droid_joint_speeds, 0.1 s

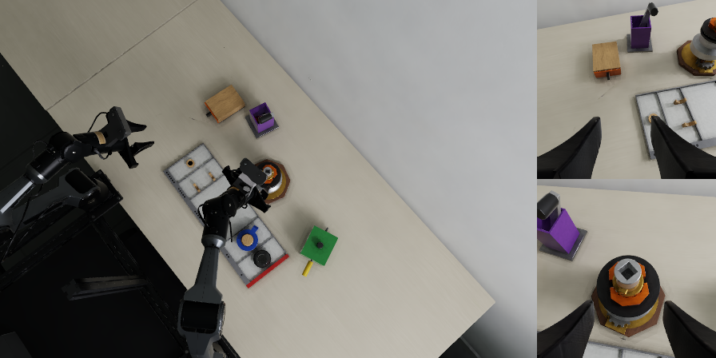R joints 46 114 -86 -37 41 60, 405 3 163, 61 9 -79, 14 -99 -1, 62. L joints 10 44 -31 -25 39 36, 229 284 227, 73 -14 -67, -20 -98 -1, 45. Camera 278 -204 1387, 12 16 -98, 79 -61 0

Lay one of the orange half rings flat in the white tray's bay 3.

[-0.16, 0.10, 0.09, 0.12, -0.43, -0.55, 0.39, 0.00, 0.00, 0.00, 0.00, 0.00, 0.00, 0.54]
